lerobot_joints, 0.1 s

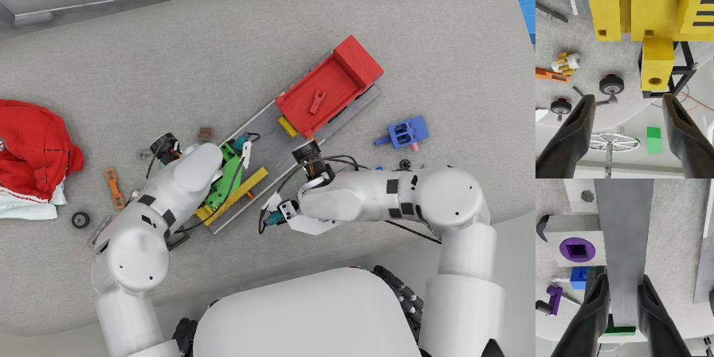R joints -78 -31 106 -4 47 21 74, 257 -119 71, 19 -27 -94, 96 26 11, 16. L joints -91 13 -120 32 -94 -10 75, 287 120 87, -17 33 -93, -88 -47 -1, 38. Camera 204 9 1023, 9 -3 -100, -22 -97 1
{"right_j1.pos": -77.9, "right_j2.pos": -31.2, "right_j3.pos": 105.7, "right_j4.pos": -3.9, "right_j5.pos": 47.3, "right_j6.pos": 21.0, "right_j7.pos": 73.8, "right_grip.pos": 38, "left_j1.pos": -90.6, "left_j2.pos": 12.9, "left_j3.pos": -120.1, "left_j4.pos": 31.9, "left_j5.pos": -94.4, "left_j6.pos": -10.0, "left_j7.pos": 75.4, "left_grip.pos": 91}

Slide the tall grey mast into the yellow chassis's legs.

{"right_j1.pos": -80.8, "right_j2.pos": -33.4, "right_j3.pos": 104.5, "right_j4.pos": -8.3, "right_j5.pos": 50.3, "right_j6.pos": 20.9, "right_j7.pos": 76.7, "right_grip.pos": 0, "left_j1.pos": -90.6, "left_j2.pos": 12.9, "left_j3.pos": -120.1, "left_j4.pos": 31.9, "left_j5.pos": -94.4, "left_j6.pos": -10.0, "left_j7.pos": 75.4, "left_grip.pos": 91}
